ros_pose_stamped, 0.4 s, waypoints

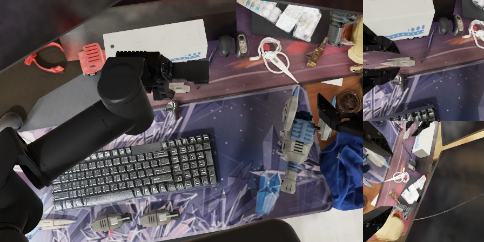R 373 -327 201, 78 24 -58, 29 -96 -1, 108. L 470 14 33, 9 -23 -97, -97 20 -14, 34. Camera 167 36 1088, 19 -3 -98, -17 -99 0
right_pose: {position: {x: 0.3733, y: -0.3266, z: 0.2015}, orientation: {x: -0.879, y: -0.126, z: -0.455, w: 0.071}}
right_gripper: {position: 0.1080}
left_pose: {position: {x: 0.4696, y: 0.0144, z: 0.0334}, orientation: {x: 0.621, y: -0.774, z: 0.117, w: 0.036}}
left_gripper: {position: 0.0335}

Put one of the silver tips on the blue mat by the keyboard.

left_pose: {position: {x: 0.4686, y: 0.0152, z: 0.0163}, orientation: {x: 0.618, y: -0.776, z: 0.118, w: 0.040}}
left_gripper: {position: 0.0338}
